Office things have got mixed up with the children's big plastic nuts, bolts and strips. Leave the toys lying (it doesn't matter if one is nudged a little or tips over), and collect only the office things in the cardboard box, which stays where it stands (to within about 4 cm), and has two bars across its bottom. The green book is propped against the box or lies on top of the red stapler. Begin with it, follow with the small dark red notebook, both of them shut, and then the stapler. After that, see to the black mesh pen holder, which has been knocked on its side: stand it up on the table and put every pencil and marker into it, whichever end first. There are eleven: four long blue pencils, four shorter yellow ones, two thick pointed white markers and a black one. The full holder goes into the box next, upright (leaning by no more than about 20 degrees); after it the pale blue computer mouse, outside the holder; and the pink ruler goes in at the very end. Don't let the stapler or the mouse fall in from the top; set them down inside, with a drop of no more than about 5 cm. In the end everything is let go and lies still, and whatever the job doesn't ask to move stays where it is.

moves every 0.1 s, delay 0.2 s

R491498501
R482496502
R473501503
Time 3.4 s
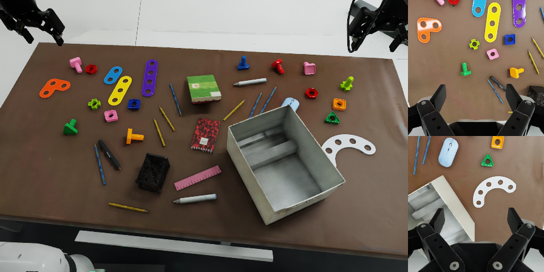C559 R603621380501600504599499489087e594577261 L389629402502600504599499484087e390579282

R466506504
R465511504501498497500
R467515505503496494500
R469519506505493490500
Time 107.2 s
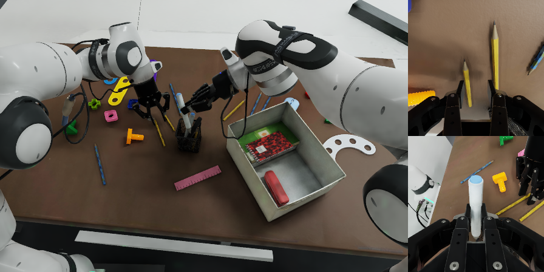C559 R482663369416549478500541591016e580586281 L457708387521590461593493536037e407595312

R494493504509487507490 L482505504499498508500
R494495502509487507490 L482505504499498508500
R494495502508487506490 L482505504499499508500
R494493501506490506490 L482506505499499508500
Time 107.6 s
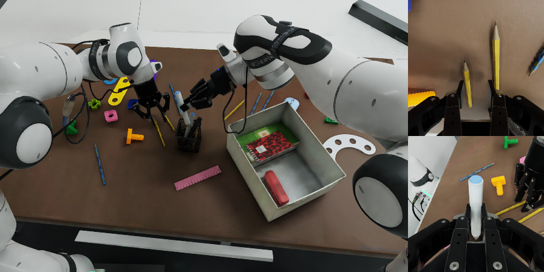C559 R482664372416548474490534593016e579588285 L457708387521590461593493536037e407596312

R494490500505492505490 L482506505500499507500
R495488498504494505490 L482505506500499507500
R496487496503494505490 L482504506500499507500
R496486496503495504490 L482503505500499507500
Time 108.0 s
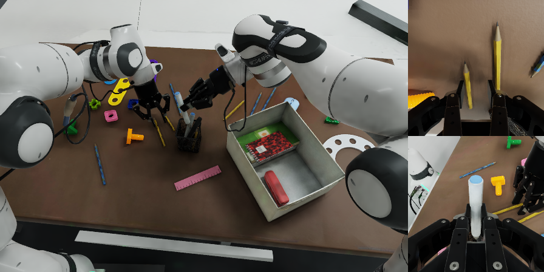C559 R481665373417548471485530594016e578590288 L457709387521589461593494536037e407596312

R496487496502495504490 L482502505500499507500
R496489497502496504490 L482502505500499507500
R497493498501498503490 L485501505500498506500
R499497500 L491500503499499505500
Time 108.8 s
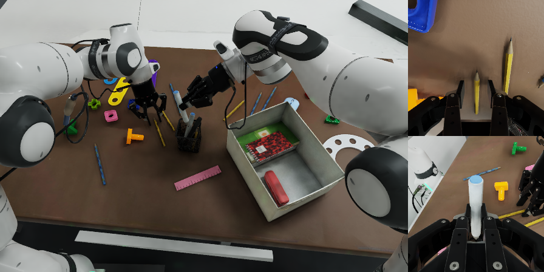C559 R481662372417547468479527594016e578591289 L452710389516591462593499537037e407596313

R498498500
R498498500
R498498500
hold
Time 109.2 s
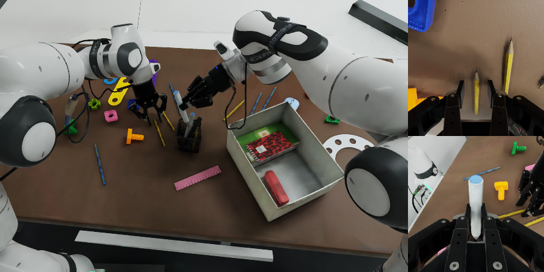C559 R481662372417546468479527594016e578591289 L452710389516591461593500537037e407597313

hold
hold
hold
hold
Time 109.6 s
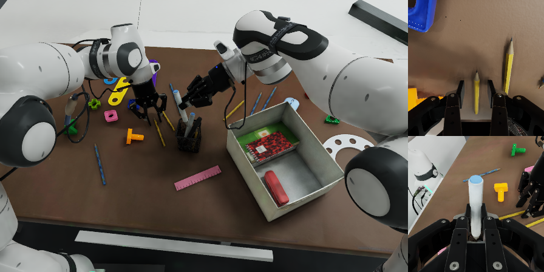C559 R480662372417545468479527594016e578591289 L452710389516591461593500537037e407597313

R502515496 L500501499
R505529493 L500502499
R507543490 L500504499
R506536493 L500504499
R507534495 L500503499500500500462
R507530495 L500503500500500500462
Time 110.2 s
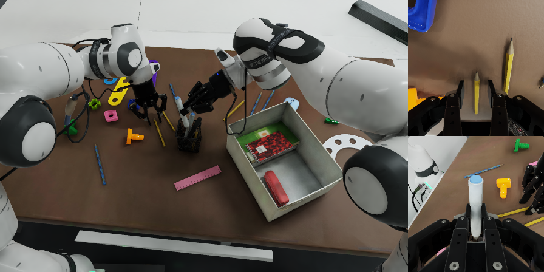C559 R481669370417545467478528594016e578591290 L452710389516591461593500537037e407597313

R507526496 L500502500500500500463
R507524496 L500502499500500500478
R505516498 L500502499500500500493
R504510499 L500502499500500500493
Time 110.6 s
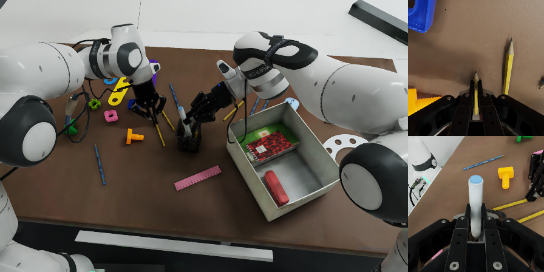C559 R482678368417544467478528593016e578593291 L452711389516591461593500537006e407597313

R503506501501501498521 L500492499500500500493
R503506501501501498521 L500481499
R503507501501501498521 L499474500504504497493
R503507500501501498514 L499468500507507495493
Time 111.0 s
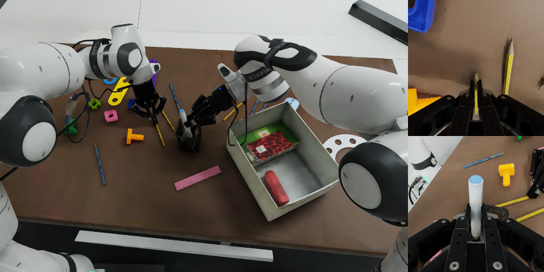C559 R483679368417544467478528593019e578593292 L452711389516591461593500537006e407597313

R513498504 L499461499512512492493
R522488507 L499458497516515489493
R529472512 L499458494519516487493
R532456513 L500458490519517486493
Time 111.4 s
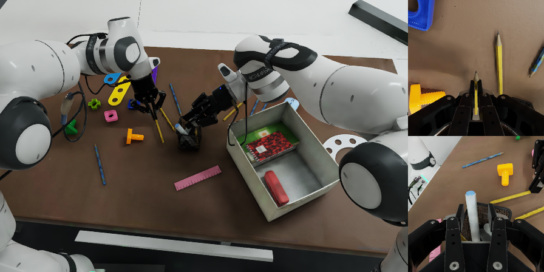C559 R484679369416544468479528594037e578593292 L453704391517592465595494531006e406594310

R531457512498501496500 L502458487519517485493
R527465511496503493500 L505458486519517484493
R525477511491508490500 L507460486519516484493
R524484511487511487500 L508461486519516484493
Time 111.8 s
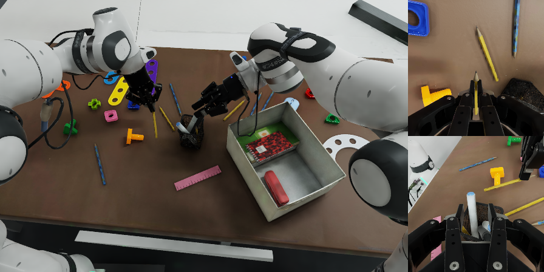C559 R491671375415544471482527595037e582591291 L453693392522595479597480511006e403587300

R525488513484514485500 L510461485519516484493
R526489516483516484500 L511462485519516484493
R526489518483518484500 L512462485520516484493
R526488519483519483500 L513463484520516485493
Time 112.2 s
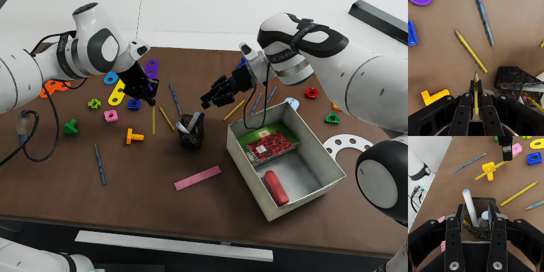C559 R498668379416548476496539592037e583590289 L455683391532594491594467489006e399582289

R526489519483519483500 L515464483520516485493
R526488519484519483500 L516465483520516485493
R526489520484519483500 L518466482520516485493
R525490520484519483500 L520468482520516486493
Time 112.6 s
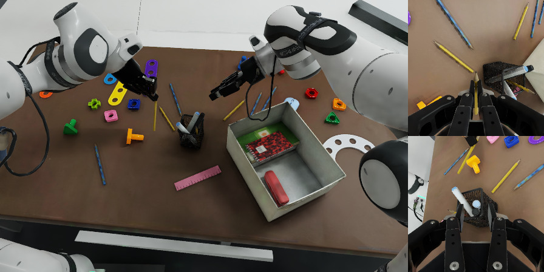C559 R505667386418555483519554582037e584589288 L459673389545589500584458467006e397579279

R525491520484519483500 L522470481521516486493
R524492520484519484500 L525471481521516486493
R523494521484519484500 L526473480521515485493
R523497522483520483500 L525474480521515485493
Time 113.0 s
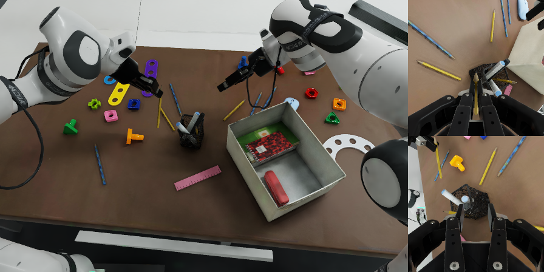C559 R513665392423563488541562566037e585589288 L465665386557582506570455445006e395577272

R522501524483520483500 L525475479521515486493
R521505525483519483500 L524475480521515486493
R520510526483519484500 L524476480521515486493
R520513525483519484500 L525477480521515485493
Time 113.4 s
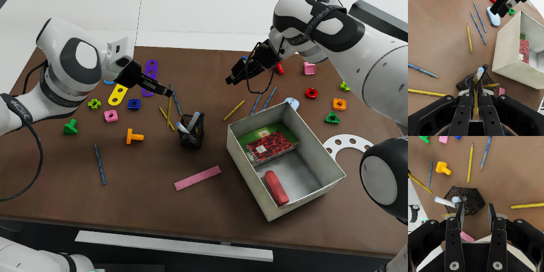C559 R520665398430571492561565545037e585589289 L474659381569572509553459426006e394577267

R519517523482519484500 L525482480520515485493
R518518520482518484500 L526485479520515485493
R516521518482518483500 L520497481519514486493
R514522516482518483500 L514506485518514487493
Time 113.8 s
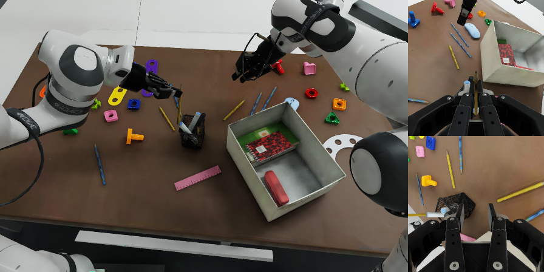C559 R526670404438578493575562521037e584593293 L482655377580560509534468411006e393577265

R511525514482519483500 L507508489512509490493
R509526512483519483500 L503505495507505493493
R508527510483519482500 L502501498504501496493
R507527508483519482500 L503498499503500496493
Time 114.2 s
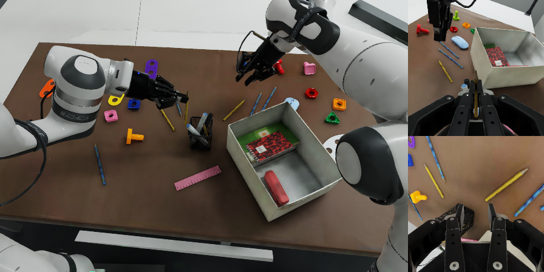C559 R530678408446583489584554495037e582598299 L486656373586550506519479404006e393577266

R506527506483519482500 L503495499503499496493
R505527506483519482500 L502494499502499496493
R504527505483519482500 L501496499502499497493
R504528505483519482500 L499497499
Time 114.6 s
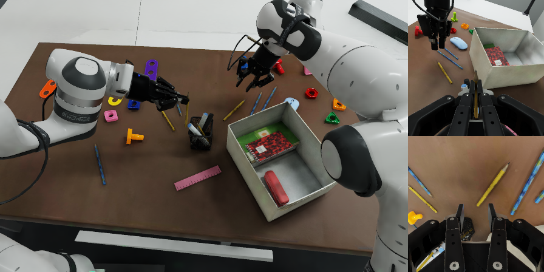C559 R532687410454587484586540469037e579605304 L487657373587549506517481403006e393577267

R503528505483519481500 L499497499
R503528504484519481500 L499498499
R503518505489513485500 L499497498
R503516505490512485500 L499498498
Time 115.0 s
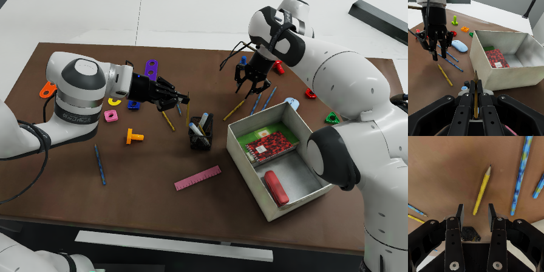C559 R532697409461589476582522447037e576613310 L487657373588547506517481403006e393577267

R504513504491511486500 L499498498
R504509503492509487500
R503509503495506489500
R503508503498503491500
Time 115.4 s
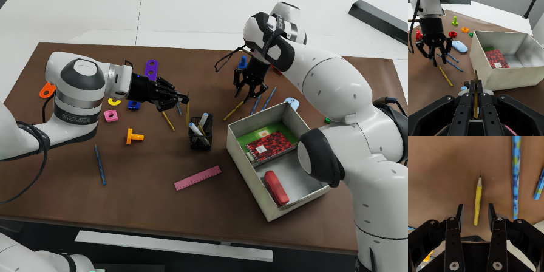C559 R532704410465589470576508435037e575621314 L487656372588547507517482403006e393577266

R504505502499501492500
R504503501500500493500
R504502502500500493500
R503501502500500493500
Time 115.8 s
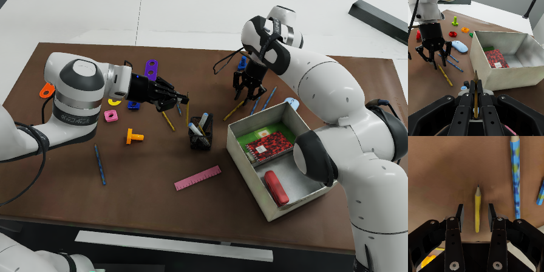C559 R532708410466589468574504432037e575626316 L487656372588547507517482403006e392577265

R503502502500500493500
R503503503501500493500
R503502503501501494500
R503502503501501494500
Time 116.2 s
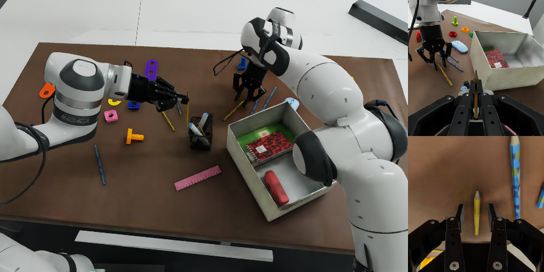C559 R532710410467589468574503433037e574626316 L487656372588547507517482403006e392577265

R502500503501501494500
R502500503501500494500
R502500503501500494500
R502500503501500494500
R502500503501500494500
R502500503501500494500
R502499503501501494500
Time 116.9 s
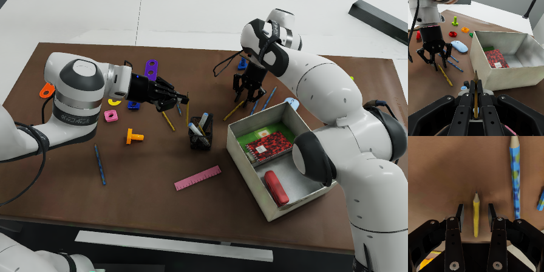C559 R532711410467589467574503433037e574627316 L487656372588547507517482403006e392577265

R501499502501501496500
hold
hold
hold
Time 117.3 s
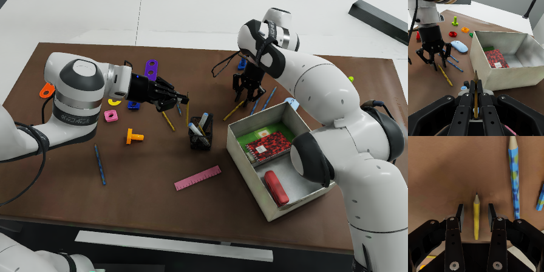C559 R533711410471590468574500432037e573627316 L487656372588547507517482403006e392577265

hold
hold
hold
hold
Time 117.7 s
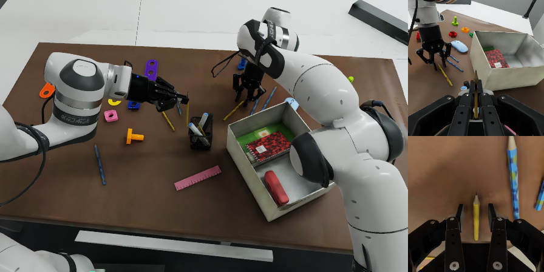C559 R533711411472591469573499432037e573627316 L487656372588547507518482403006e392577266

R499500500 L507503509503500498493
R499501500 L513505518506499496493
L514516518509500494493
L513527517511500493493
R499501500500500500463 L509536512510501495493
R499501500500500500463 L505540507508501497493
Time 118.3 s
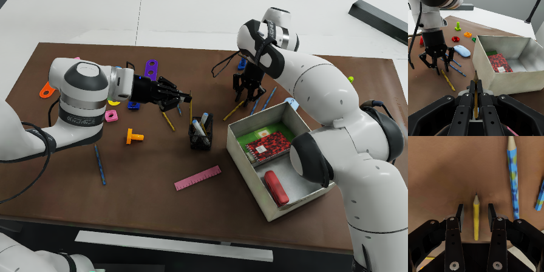C559 R533711411472591469573499432037e573627316 L489657375590542511519484403006e394577268

R499501500500500500463 L501540502505501499493
R500502499499500500478 L500537499504501499493
R500502499499500500493 L499529498503501499493
R500502499499500500494 L499523497503502499493
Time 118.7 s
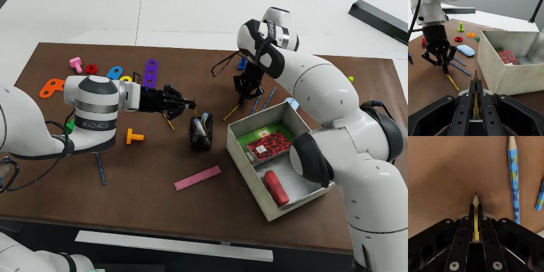C559 R533710411472591469573500432006e573627316 L491669377591538513519489402006e398578276

R500491499499500500494 L500513498503502499493
R500481499 L500505498503502499493
R500472499503495503494 L500499498503502499517
R501465499506491505494 L500497499503502499517
